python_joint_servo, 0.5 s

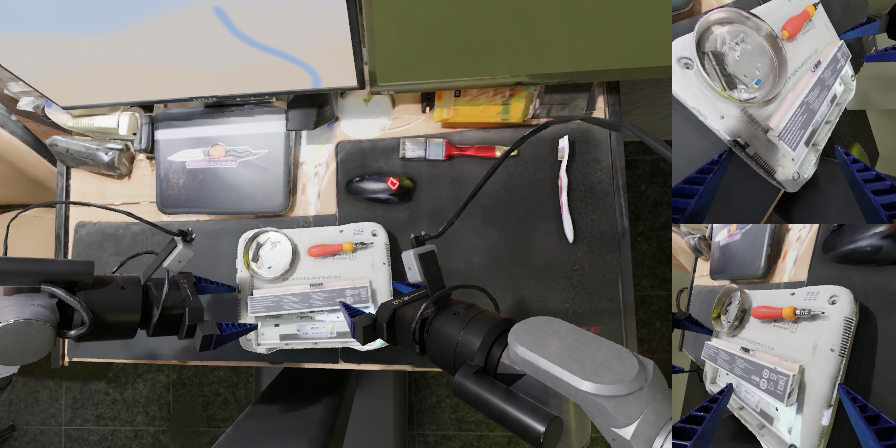R joints -48 -87 96 -119 -3 -6 13, 233 -174 84, 27 66 -70, 25 -75 -61, 103. L joints -5 37 -25 -117 69 70 87, 209 37 85, -3 -72 -70, -46 -61 64, 103. Camera 298 -205 710, 7 14 -99, 1 -99 -14
right.servo_j([-0.836, -1.512, 1.673, -2.074, -0.057, -0.110, 0.225])
right.gripper.move(0.103)
left.servo_j([-0.086, 0.652, -0.439, -2.043, 1.209, 1.226, 1.525])
left.gripper.move(0.103)

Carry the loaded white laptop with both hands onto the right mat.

right.servo_j([-0.809, -1.571, 1.659, -1.988, -0.057, -0.310, 0.203])
left.servo_j([-0.165, 0.527, -0.527, -2.037, 1.116, 1.224, 1.433])
